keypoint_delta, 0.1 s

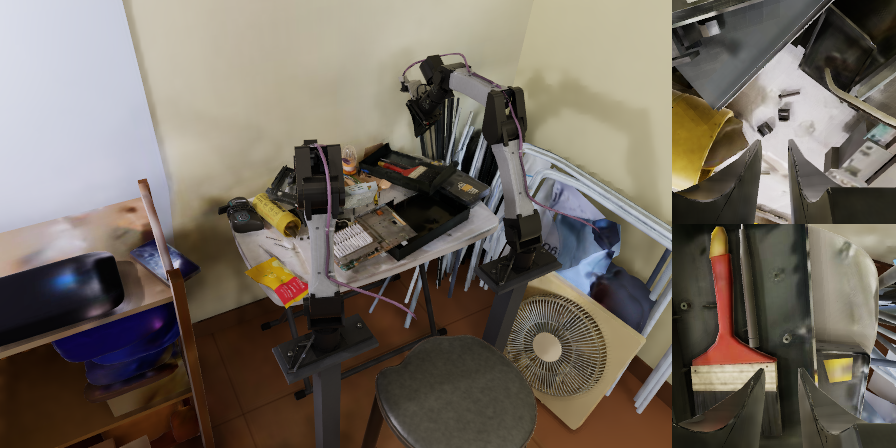R 271 776 1427, -37 84 39, 74 1 67, 21. L -69 876 1078, 3 94 35, 85 16 -50, 16. Camera 930, 0 63 77, 100 0 0

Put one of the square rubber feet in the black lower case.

R500502500501502498501502498 L501515498503501497496500502
